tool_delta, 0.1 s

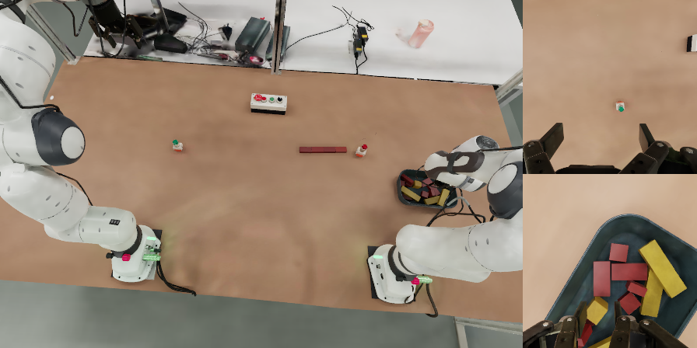R 755 1099 439, 7 100 3, 44 0 -90, 36. L -445 695 761, 8 100 -1, 99 -8 -11, 88. Camera 1178, 1 92 39, 100 -2 0

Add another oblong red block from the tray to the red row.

R502493520500504501501 L500500500
